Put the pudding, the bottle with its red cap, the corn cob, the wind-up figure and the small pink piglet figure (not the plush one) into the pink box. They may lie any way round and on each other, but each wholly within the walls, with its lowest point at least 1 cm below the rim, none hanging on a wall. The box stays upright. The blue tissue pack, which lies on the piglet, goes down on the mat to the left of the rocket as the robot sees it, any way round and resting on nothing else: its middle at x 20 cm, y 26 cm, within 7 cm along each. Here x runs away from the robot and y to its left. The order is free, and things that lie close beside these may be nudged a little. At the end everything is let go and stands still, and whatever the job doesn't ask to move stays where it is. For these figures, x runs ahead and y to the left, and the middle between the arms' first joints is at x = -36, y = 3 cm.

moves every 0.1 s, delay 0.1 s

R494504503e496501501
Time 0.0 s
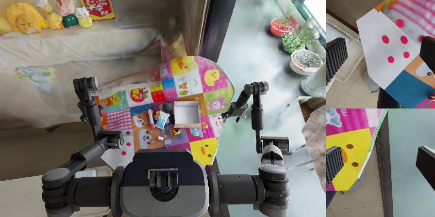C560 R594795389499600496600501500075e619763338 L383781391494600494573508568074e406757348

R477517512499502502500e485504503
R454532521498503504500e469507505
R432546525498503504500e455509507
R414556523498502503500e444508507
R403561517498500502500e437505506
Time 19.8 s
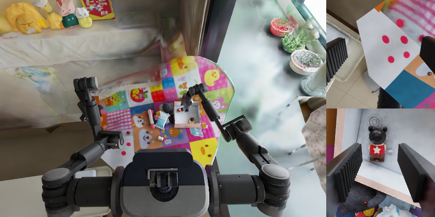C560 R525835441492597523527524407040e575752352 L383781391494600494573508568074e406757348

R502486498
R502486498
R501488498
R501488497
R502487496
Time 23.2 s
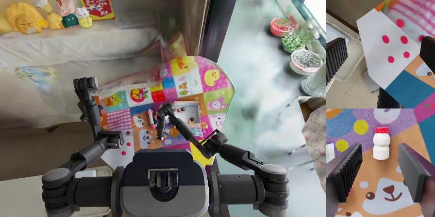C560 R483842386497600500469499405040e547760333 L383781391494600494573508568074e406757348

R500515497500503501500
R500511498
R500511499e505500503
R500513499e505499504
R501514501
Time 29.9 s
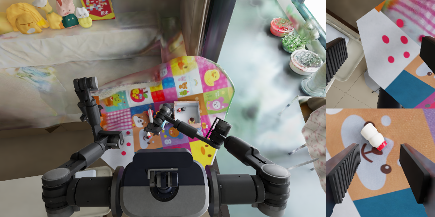C560 R464837390480596520595524482044e557755344 L383781391494600494573508568074e406757348

R496503503507476496500e503495506
R497504502507478497500e504496505
R497504502506479497500e504496505
R499504502506482497500e503496504
R499503502505484497500e503496504
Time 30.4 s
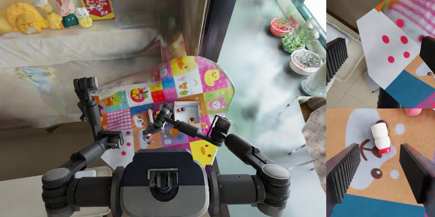C560 R462839391477595522595517527044e559753346 L383781391494600494573508568074e406757348

R499503502504486497500e501497503
R499501502504490498500e501497503
R499501501503493499500e502498502
R500501501501496499500e501499501
Re500500500
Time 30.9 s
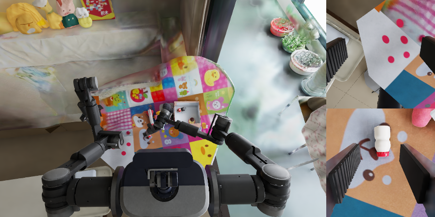C560 R462840392475594524588511546044e560751348 L383781391494600494573508568074e406757348

hold
hold
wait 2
R499506503501499500500
R498511505501498500500
R499513505500498500500
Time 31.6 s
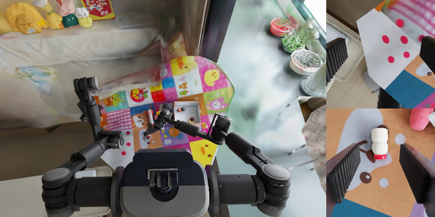C560 R462842393475594524587510548044e560751348 L383781391494600494573508568074e406757348

R499510503
R498510502
R496512503
R496514502
R496514502
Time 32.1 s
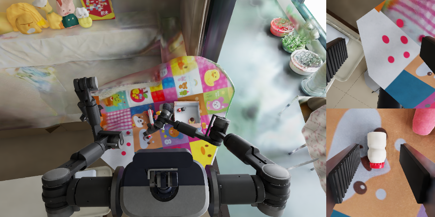C560 R461848396475594524586511549044e557752346 L383781391494600494573508568074e406757348

R496513502
R496510501
R497508501
R498504500500499500460
R499501499500500500460
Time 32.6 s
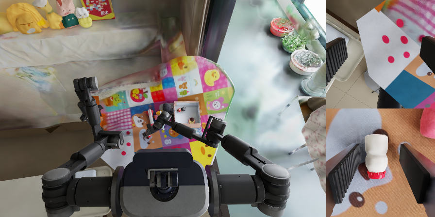C560 R459853397475594524586511549038e552752344 L383781391494600494573508568074e406757348

R500500500500500500467e499505495
R500500500500500500479e499505495
R499500498500501500479
R500500499500500500479
R501494499
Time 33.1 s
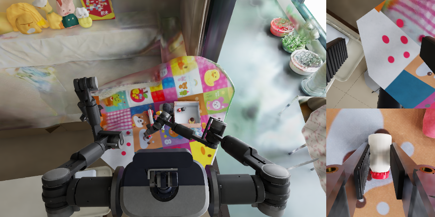C560 R459853396475594524586510549021e552753343 L383781391494600494573508568074e406757348

R503489498
R504487498
R504486498
R504486498
R504486498
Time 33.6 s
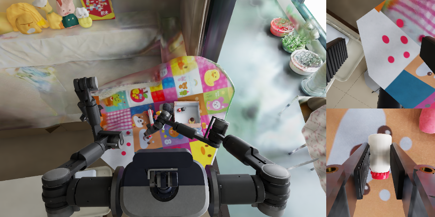C560 R460848394475594523586511550021e556753344 L383781391494600494573508568074e406757348

R504486498
R503489499
R504488499
R504487499
R504486499
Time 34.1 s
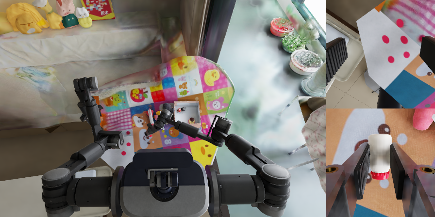C560 R462841392475594523586511550021e560753346 L383781391494600494573508568074e406757348

R504486498
R504485499
R504485499
R504485499
R503488499
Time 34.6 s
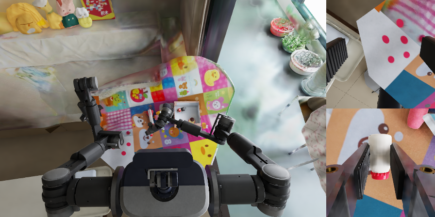C560 R464834391475594523586511550021e563752348 L383781391494600494573508568074e406757348

R501494501
R500498502
hold
hold
R503498506e500500500
R511497519502501498490e502500501
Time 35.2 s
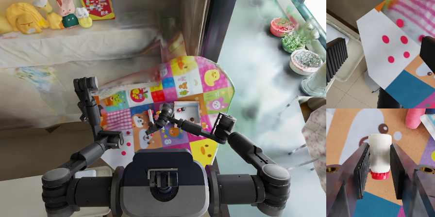C560 R464832391475594523586511550021e564752349 L383781391494600494573508568074e406757348

R522494537502501497490e503500502
R534492551502501496490e507499503
R547492561502503495490e510499504
R560492566501503495490e512498505
R569493563500503494490e514498506
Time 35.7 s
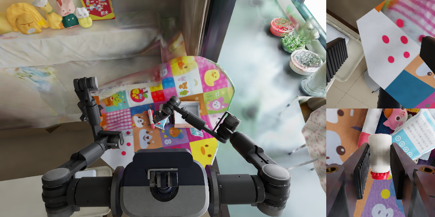C560 R481829414482594527586502550021e567751351 L383781391494600494573508568074e406757348

R578496558499503494490e514497507
R582498550497503494490e515496507
R584501540496502495490e515496507
R576501529495501496490e514496507
R571503521494501497490e513495507
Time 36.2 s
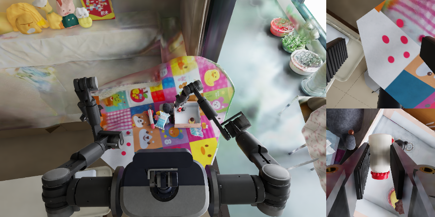C560 R521827441493597524587494550021e574749354 L383781391494600494573508568074e406757348

R556502513495501498490e511496505
R540501508497501499490e509498503
R525502503e506499502
R511501501e502500501
R504501500
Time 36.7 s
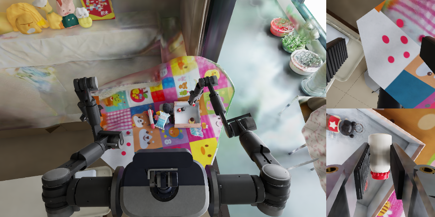C560 R543828446496598518587495550021e578748356 L383781391494600494573508568074e406757348

hold
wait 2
R501506500
R500512500
R500514499
R500515499
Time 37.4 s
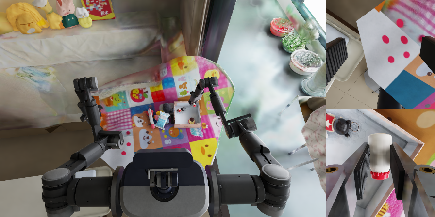C560 R544831446496598518587494549021e578748356 L383781391494600494573508568074e406757348

R500515499
R500514499499500500490
R500513499e496496502
R500512499
R500514500
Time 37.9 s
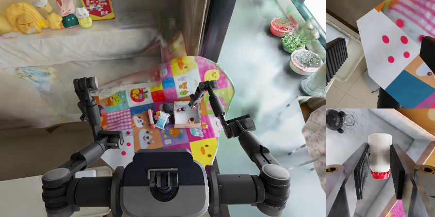C560 R545840446496598517587495549021e577748356 L383781391494600494573508568074e406757348

R500515500
R499514500
R499513499
R500513499
R500513500
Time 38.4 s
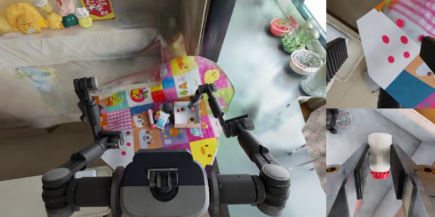C560 R544847446496598517587495549021e575747356 L383781391494600494573508568074e406757348

R500510499
R499507499
R500503500499500500514e497493504
R500500500499500500514e498495503
R499498501500500500514
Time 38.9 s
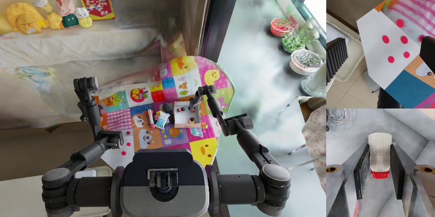C560 R545851445496599516587495549025e574745357 L383781391494600494573508568074e406757348

R499499500500500500505
R500494499
R501488498
R501486498
R502488497
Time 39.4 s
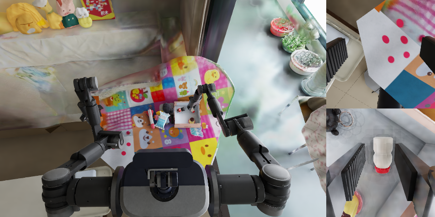C560 R543846445496599516587495550033e574746357 L383781391494600494573508568074e406757348

R501487498
R501487498
R502487498
R501491499
R501490499500500500524
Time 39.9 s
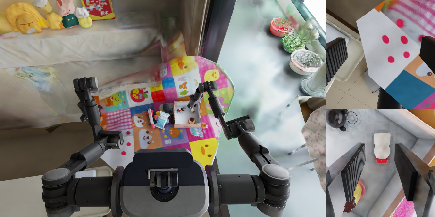C560 R544840444496599516587495550033e577750355 L383781391494600494573508568074e406757348

R501488498500500500524
R501486499501500500517
R501486498
R502487498
R501486498
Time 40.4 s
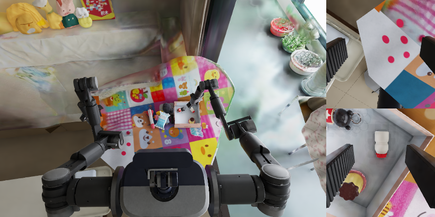C560 R544833443496598517587495550056e579751354 L383781391494600494573508568074e406757348

R501492498
R501497500
hold
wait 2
L501501504501502500500e500500500
L505505514502507501500e499502499
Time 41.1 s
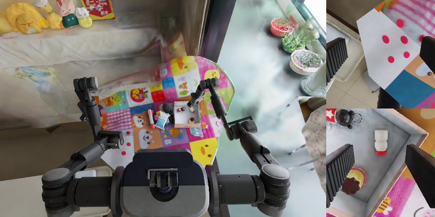C560 R545830443496598517587495550056e580751354 L383781391494600494573508568074e406757348

L511511527504513501500e498503498
L519517538505519501500e497504497
L529523545506524500500e496505497
L542530548507528498500e495507495
L555536544506529497500e495508495
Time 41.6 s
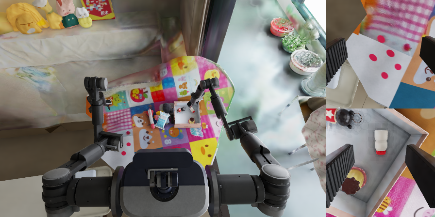C560 R545830443496598517587495550056e580751354 L394788411495600507591502540074e405759347

L569542538505531495500e495508494
L578547527504531493500e495508494
L584551515503529491500e495509493
L585552502502526489500e496509493
L583552490500523488500e496509492
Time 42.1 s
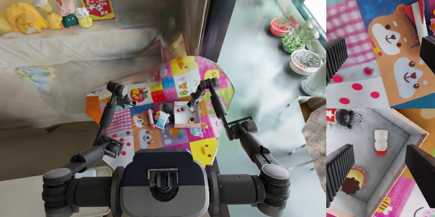C560 R545830443496598517587495550056e580751354 L435811428516598515598487485074e403763345

L576550481499519488500e496508493
L566545476499515489500e496508493
L552538474498512491500e497507494
L542531477498509492500e498505495
L529523481498505494500e499504496
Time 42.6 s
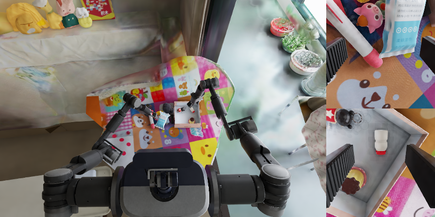C560 R545830443496598517587495550056e580751354 L471833419540591507584467457074e401767341

L514513488499502497500e499503497
L505506495e499501499
L500502499
hold
hold
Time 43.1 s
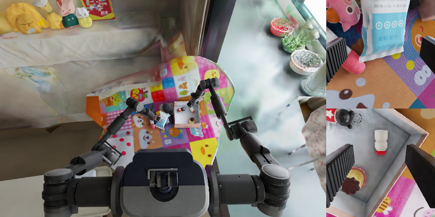C560 R545830443496598517587495550056e580751354 L477838415544590504581463454074e401768340

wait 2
L502506499500500502500
L504512498501499504500
L505513498501498505500
L505509498500499503500e497497505
L506509499e493495507
L501513502
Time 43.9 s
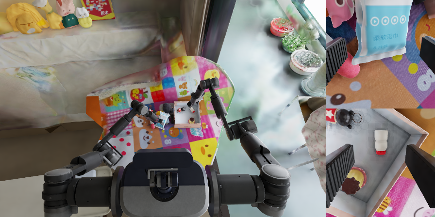C560 R545830443496598517587495550056e580751354 L480844413539592505583467456074e402768341

L503514501
L506513500
L507512500e499495506
L505510500e496494507
L501510501
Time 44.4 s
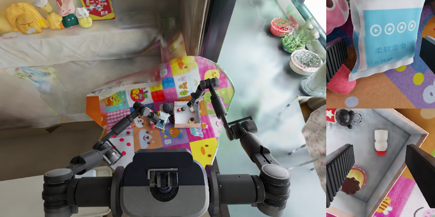C560 R545830443496598517587495550056e580751354 L482851414539592505583467456074e403766343

L503510502
L503505500500500500460
L501500500500500500460e494496505
L500498499500500500460e490496506
L496498501501500501460
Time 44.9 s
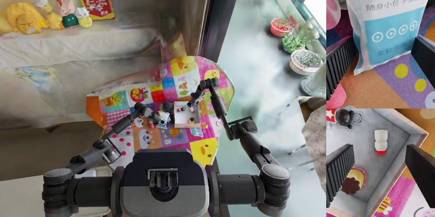C560 R545830443496598517587495550056e580751354 L484852415539592506583467456060e402764345

L497499501501500500460
L499500500500500500460
L499500499499500500460
L499500499500500500460e494496505
L499494500500500500460e492495505
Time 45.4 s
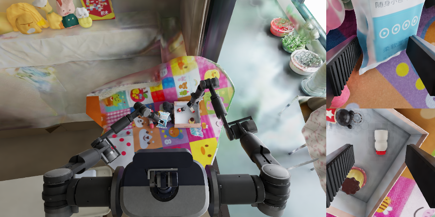C560 R545830443496598517587495550056e580751354 L483851415539592506583467455050e400763346

L497489500500500501460
L499487501500500500460
L500487501500500500462
L500489501500500500464
L500489500500500500465
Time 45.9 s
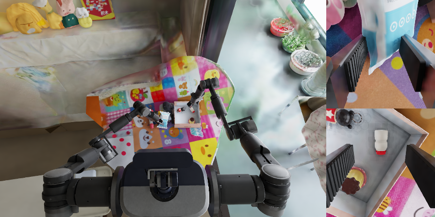C560 R545830443496598517587495550056e580751354 L483847414539592505584467456035e398762347

L500486501500500500467
L501485501501500500468
L501485501501500500468
L500489500500501500468
L500495500
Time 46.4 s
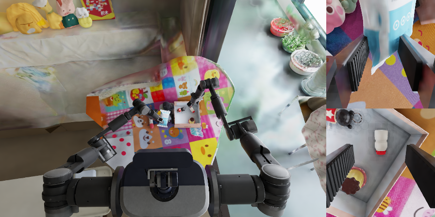C560 R545830443496598517587495550056e580751354 L483840414539592506584468456032e396761348

L500498501
hold
hold
L500494500
L500488500
L501485501
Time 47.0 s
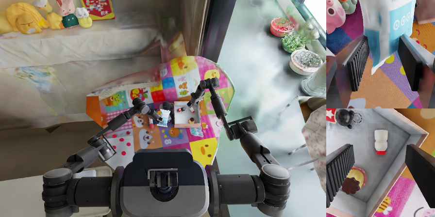C560 R545830443496598517587495550056e580751354 L483838414538592505583468455032e396760348

L501485501
L500486501
L500485501
L500485501
L500489501
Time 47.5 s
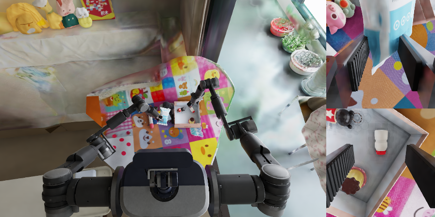C560 R545830443496598517587495550056e580751354 L483831414538592505583468455032e395759350

L500495501
hold
hold
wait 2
L483506499498500501490e492500500
L442517497492500503490e472498500
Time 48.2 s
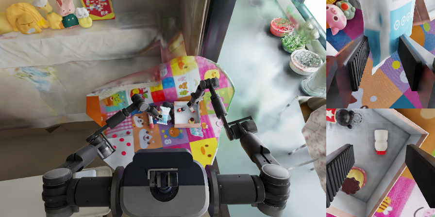C560 R545830443496598517587495550056e580751354 L482829414538592505583468455032e393758350

L401523493486499504490e452494500
L382517491484498502490e441490498
L393505491486498499490e445488496
L428498495491498498490e463490497
L469498499497498499490e484495498
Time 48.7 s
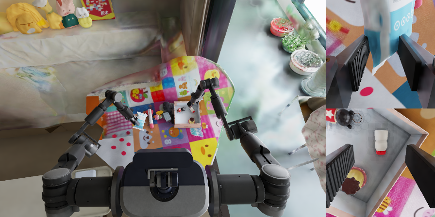C560 R545830443496598517587495550056e580751354 L436835408537591483584459463032e372755349

L493500500
L500500500
hold
hold
L500506500
L500512500
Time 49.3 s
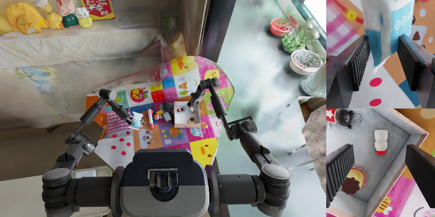C560 R545830443496598517587495550056e580751354 L431835409538591482584458465031e368754349

L500515499
L500515499
L500514499
L501514499
L501514499
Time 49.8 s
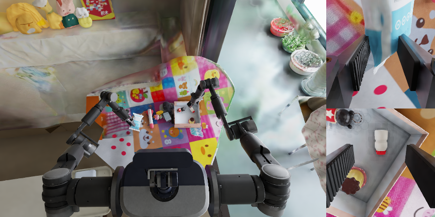C560 R545830443496598517587495550056e580751354 L431842409538591482584458465030e370755349

L501509499
L500506499
L500507500
L500504500500500500540
L500500500500500500540
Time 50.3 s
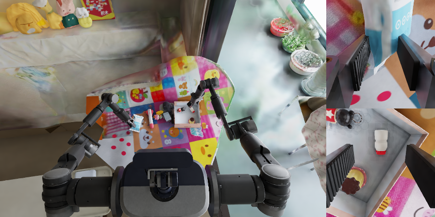C560 R545830443496598517587495550056e580751354 L431846409538591482584458465031e371756349

L500500500500500500540
L500500500500500500523
L500499500500500500509
hold
L498494501
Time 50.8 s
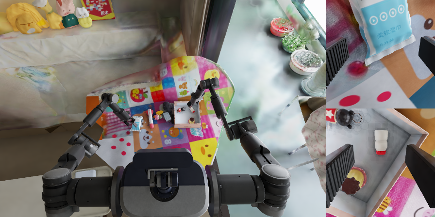C560 R545830443496598517587495550056e580751354 L431846409538591482584458465072e371756349

L496489502
L494487503
L495490502
L495489503
L495488503
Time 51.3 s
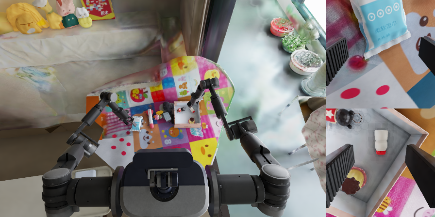C560 R545830443496598517587495550056e580751354 L430842409538591482584458465073e370755349

L494487504
L495488504
L497493503
L499498501
hold
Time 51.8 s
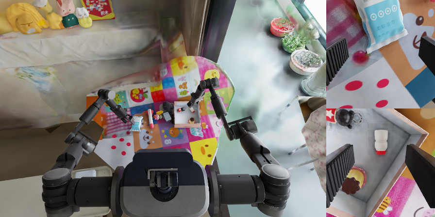C560 R545830443496598517587495550056e580751354 L428837410538591482584458464073e368753350

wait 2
R499500500e500499500
R497501500500502501500e499500500
R495501499500505502500e498502499
R493501499501507502500e498503498
R490502498501508502500e498504497
R488503497501509503500e496504496
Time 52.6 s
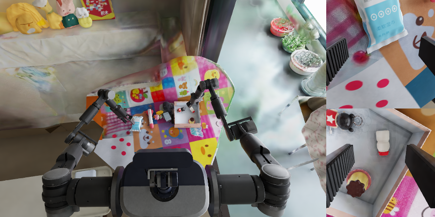C560 R544831442496598518591497542056e580752353 L428837410538591482584458465073e368753350

R485503497501511504500e496505495
R484504496501513505500e495506495
R481503496501514505500e495506494
R479504494500515506500e494506494
R478503494500516506500e494507493
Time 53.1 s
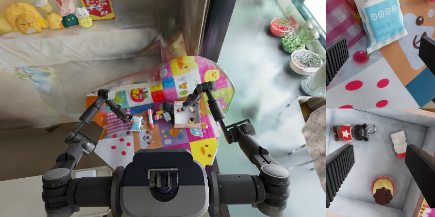C560 R536832441492597521598504518056e579756350 L428837410538591482584458465073e368753350

R477503493500517507500e495508492
R475503493501518508500e495509491
R475503492500518508500e495510490
R474502491499518509500e494509491
R473501491499519509500e494509490
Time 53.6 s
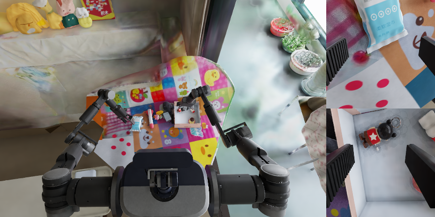C560 R524833438487596525597518483056e576760346 L428837410538591482584458465073e368753350

R473501490499519509500e495509490
R471500489499519510500e495510489
R472500489498519510500e495509489
R473499488498518511500e495509489
R473498488498517511500e495509489
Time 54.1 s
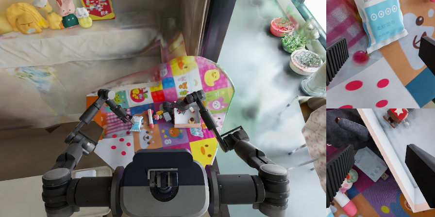C560 R510833433479593529578534448056e573764342 L428837410538591482584458465073e368753350

R475499488497517510500e495507490
R475497488497516510500e494506491
R476497488497515510500e495506491
R478497489496515510500e495506492
R479497489496514509500e495505493
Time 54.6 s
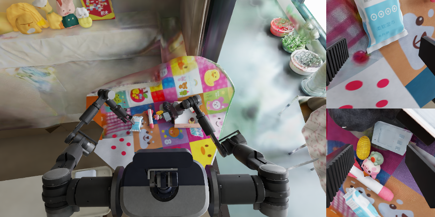C560 R497831428472590532549543424056e571768336 L428837410538591482584458465073e368753350

R480496490497512508500e495504493
R482496491497510507500e496504493
R485497492497509507500e497504494
R488497493498508506500e498503495
R490498493498506504500e498503496
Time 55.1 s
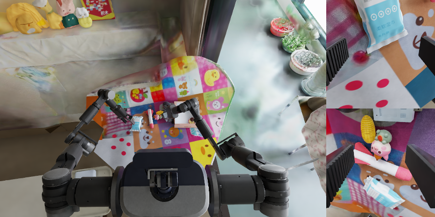C560 R488829424466588534525543414056e569770333 L428837410538591482584458465073e368753350

R492499495498504503500e498501497
R495499498499502502500e499501499
R498499499e500501499
hold
hold
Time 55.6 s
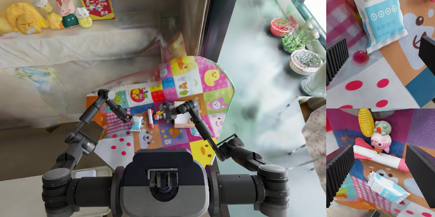C560 R486829422465587534519543412056e568770332 L428837410538591482584458465073e368753350

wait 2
R497505502
R494510504
R493512503
R493512503
R495509503e503496506
R495509503500500501500e504495507
